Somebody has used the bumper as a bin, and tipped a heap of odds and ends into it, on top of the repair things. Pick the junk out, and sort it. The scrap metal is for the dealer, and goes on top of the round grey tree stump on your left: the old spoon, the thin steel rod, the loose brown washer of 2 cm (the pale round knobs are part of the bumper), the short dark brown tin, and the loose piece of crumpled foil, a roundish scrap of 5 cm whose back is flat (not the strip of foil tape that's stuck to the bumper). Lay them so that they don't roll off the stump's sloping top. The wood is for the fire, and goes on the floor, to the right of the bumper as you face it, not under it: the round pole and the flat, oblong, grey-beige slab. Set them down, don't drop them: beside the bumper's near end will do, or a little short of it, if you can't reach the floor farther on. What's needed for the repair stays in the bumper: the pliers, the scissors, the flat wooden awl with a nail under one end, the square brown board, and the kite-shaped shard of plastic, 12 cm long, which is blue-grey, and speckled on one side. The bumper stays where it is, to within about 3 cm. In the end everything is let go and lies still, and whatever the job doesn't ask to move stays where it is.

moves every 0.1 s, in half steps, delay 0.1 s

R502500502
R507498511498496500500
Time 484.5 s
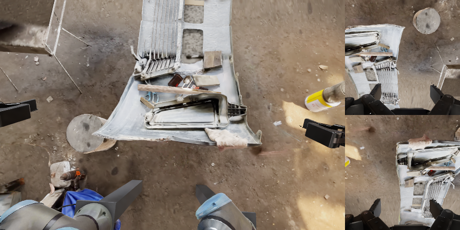C578 R586604270502589546400500506087 L417601280504589546400500508087

R515498524496490499500
R523498539494484497500
R531502553492480497500
R536506566490476497500
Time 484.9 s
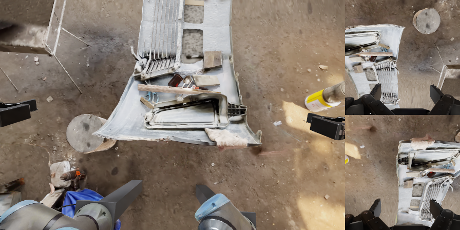C578 R589604276500591543400501498087 L417601280504589546400500508087

R542514581487470496500
R544524597485466496500
R546538613485462494500
R542554628485460496500
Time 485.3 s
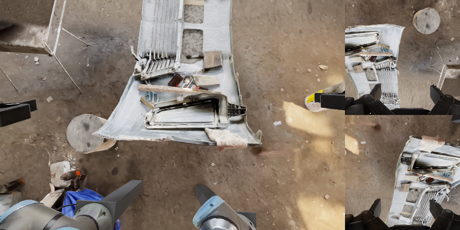C578 R597608293494594534403502477087 L417601280504589546400500508087

R538572640483456494500
R529592652483454496500
R520616659483452494500
R506640661483450496500
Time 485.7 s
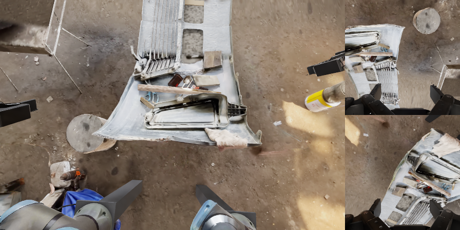C578 R603624320489597522413501450087 L417601280504589546400500508087

R492660660481448494500
R477682656481446496500
R460700650481446496500
R446716636481446496500
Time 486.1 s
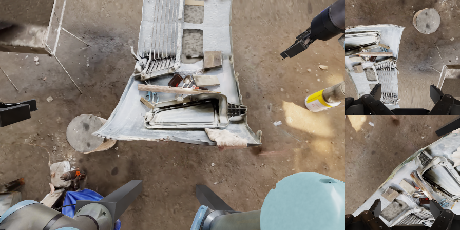C578 R600656349487599506435496424087 L417601280504589546400500508087

R432726619483448496500
R424734600484450498500
R413736581484452500500
R409734562484452500500
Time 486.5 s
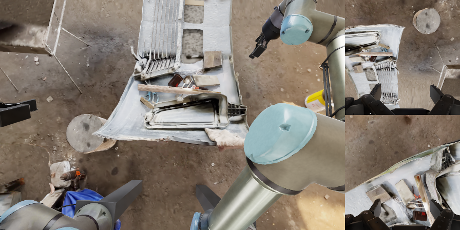C578 R587698368489599491462488408087 L417601280504589546400500508087

R408728540486456500500
R412714523486458500500
R416698508488462499500
R423674499490466499500
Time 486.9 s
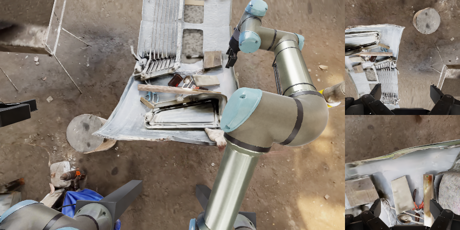C578 R570737374493598480488479403087 L417601280504589546400500508087

R435652492492472499500
R446620489492478499500
R460590489494484499500
R475554491496490500500
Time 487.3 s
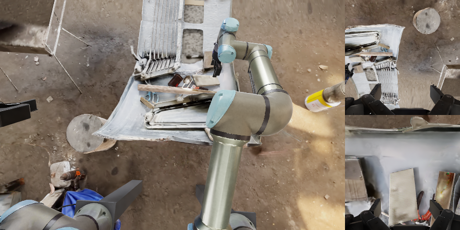C578 R560761372497597475503475403087 L417601280504589546400500508087

R489524495
R498506498
hold
hold
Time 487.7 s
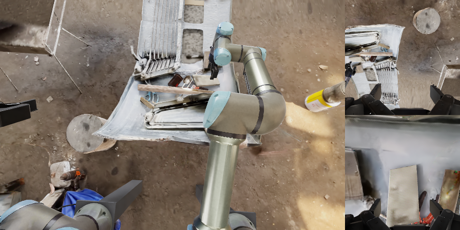C578 R559764372497597474505474404087 L417601280504589546400500508087

hold
R497538492
R493600475
R490626467
R493582475
R497524492
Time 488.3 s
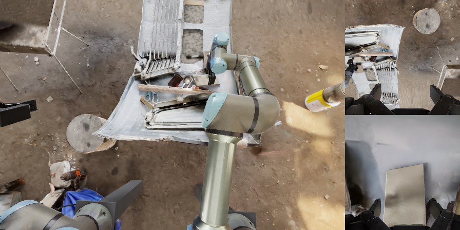C578 R558781367497597474505474404087 L417601280504589546400500508087

hold
hold
hold
R500498500502500500460
R500498500502500500460
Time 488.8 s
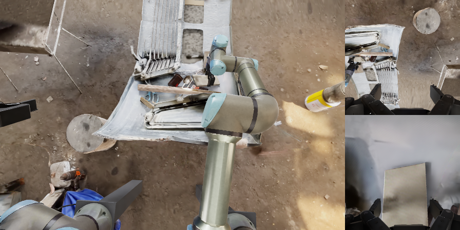C578 R558781367497596474505474404086 L417601280504589546400500508087

R500498502502500500460
R500498504500500500460
R500498502500500500460
R500502500500500500460
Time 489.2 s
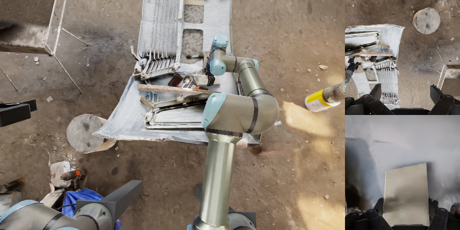C578 R558780368497597475505475403078 L417601280504589546400500508087

R500504496
hold
hold
hold
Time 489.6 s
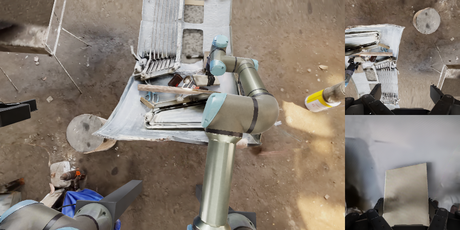C578 R558781367497597474505475403078 L417601280504589546400500508087

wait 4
R500482502
R501466506
R501438508
R503426510
R530412496502506502490
R558410483504512501490
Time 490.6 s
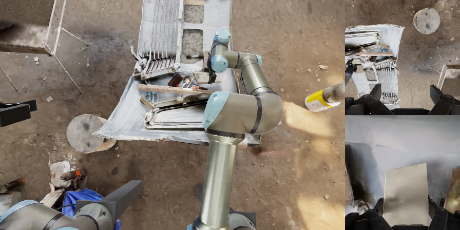C578 R558769368497597474504475403078 L417601280504589546400500508087

R587410467506518503490
R592418462506520503490
R598422460507520505490
R598422462506520503490
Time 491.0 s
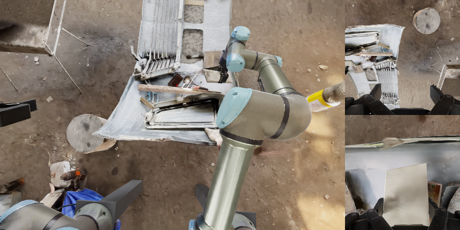C578 R574754361492597478493478403078 L417601280504589546400500508087

R598422460506518503490
R596424458506520503490
R598424458507520505490
R598422460507520505490
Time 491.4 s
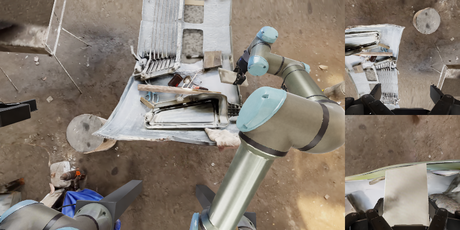C578 R592740353487598483482481403078 L417601280504589546400500508087

R598422460507518505490
R596422458506518503490
R598424458506520503490
R598424458504520503490
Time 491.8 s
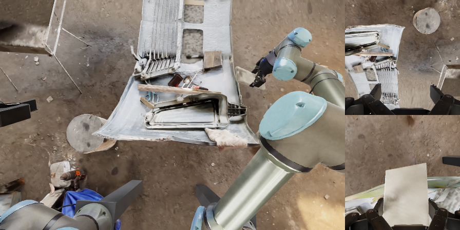C578 R609726346483598489471484406078 L417601280504589546400500508087

R598424458505520505490
R597424456506518503490
R597424456506518503490
R596424458506518503490
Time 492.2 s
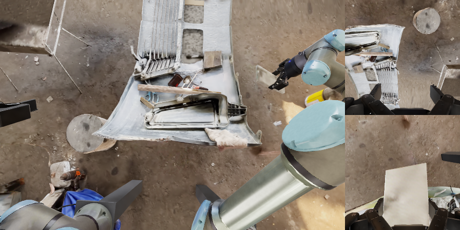C578 R627713338479598495460487409078 L417601280504589546400500508087

R590428461505518505490
R584432465506518503490
R565448472504514501490
R550460480504510501490
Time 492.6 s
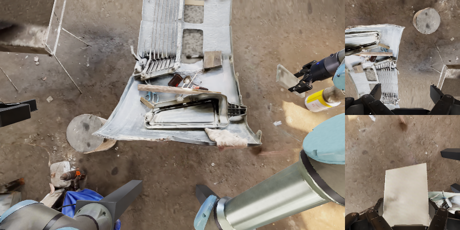C578 R642701331476597500451488414078 L417601280504589546400500508087

R525480489
R514488496
R502496500
hold
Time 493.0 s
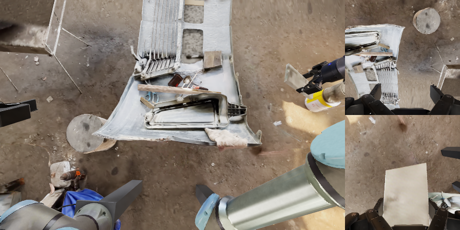C578 R645699330476597501449488415078 L417601280504589546400500508087

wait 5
R504506501
R515522504500502498490
R533548510498506498490
R550580512498510498490
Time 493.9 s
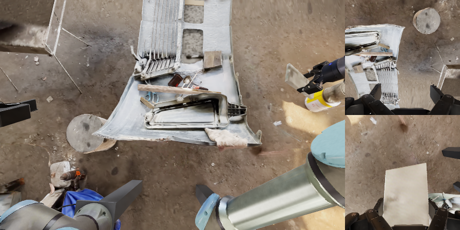C578 R647702331477597502448489415078 L417601280504589546400500508087

R566606514498514498490
R576634513498516496490
R586660510496520497490
R591686501496522497490
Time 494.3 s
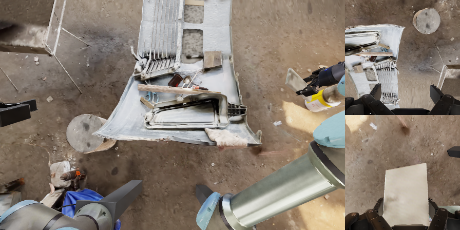C578 R661724333479598503440489421078 L417601280504589546400500508087

R592708491496524497490
R588728479495526495490
R582748466493528495490
R570764449493530495490
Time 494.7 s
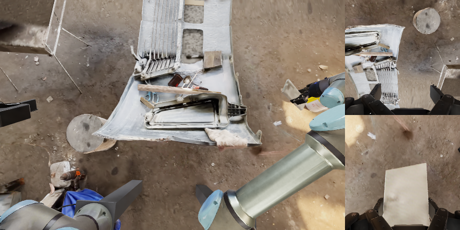C578 R677763331483598503427489432078 L417601280504589546400500508087

R556776433495530495490
R536784413495532495490
R515788397495532495490
R491788382495532495490
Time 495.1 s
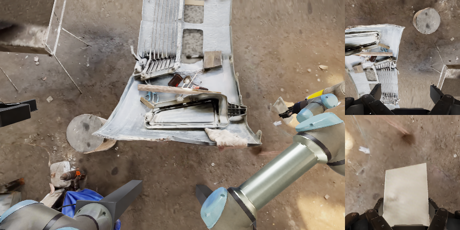C578 R686814316487599503415491448078 L417601280504589546400500508087

R468782371495532495490
R469678413496520497490
R454670407496522497490
R436682391498524496490
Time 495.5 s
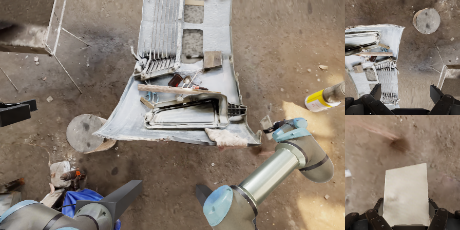C578 R682851299491600503408493462078 L417601280504589546400500508087

R398738347495532495490
R380716348495530495490
R367694351495530495490
R357670356498528496490
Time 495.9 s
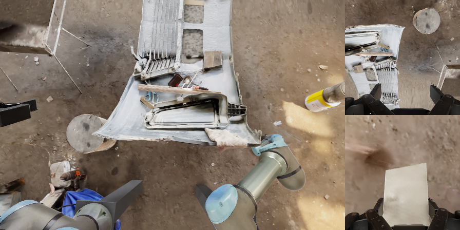C578 R662892272495600502402496481078 L417601280504589546400500508087

R353646367498526496490
R354622379498524496490
R359600390498522496490
R369580403498520496490
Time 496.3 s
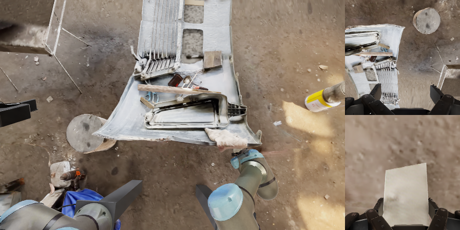C578 R637915249498600501400498497078 L417601280504589546400500508087

R383562420498516498490
R402546438498514498490
R426530453498510498490
R452518472498506498490
